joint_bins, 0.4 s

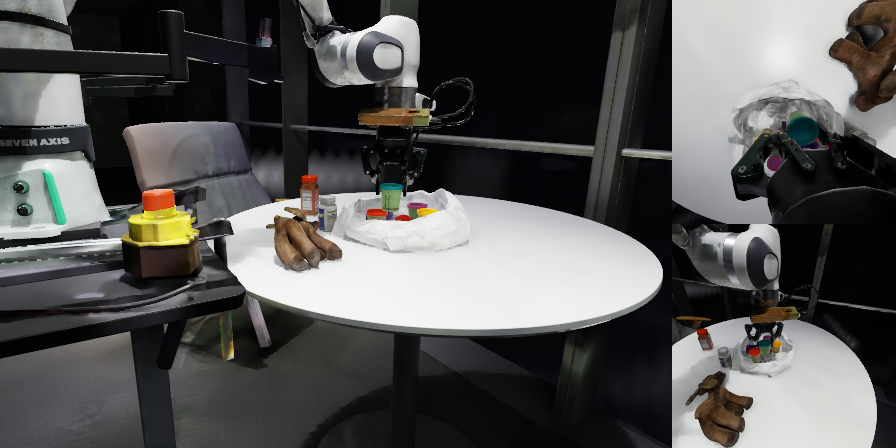R joints -5 37 10 -109 -11 147 -39, 618 53 116, -1 0 -100, -77 64 1, 51. Camera 95 -754 296, 42 87 -26, 90 -43 0

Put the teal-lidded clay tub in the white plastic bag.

133 148 122 136 128 141 128 33
